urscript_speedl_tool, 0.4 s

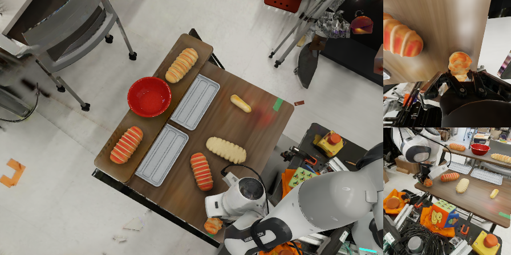R 91 1182 22, -20 95 -22, 76 1 -65, 50. Camera 1204, 0 95 31, 100 0 0

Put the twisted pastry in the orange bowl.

speedl(in_tool([0.008, -0.133, -0.123, 0.17, -0.05, 0.41]), a=5)
rq_move(228)
